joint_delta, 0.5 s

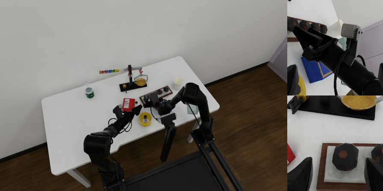R joints 49 114 -42 54 -45 -19, 368 -89 69, 85 9 -52, 8 -100 -5, 50. L joints -27 84 -22 38 -49 -79, 256 44 193, 50 -83 -25, -31 -44 84, 81. Camera -316 243 1181, 53 -23 -81, -40 -92 0

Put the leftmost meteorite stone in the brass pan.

R500516507511485490499 L500500500500500500501
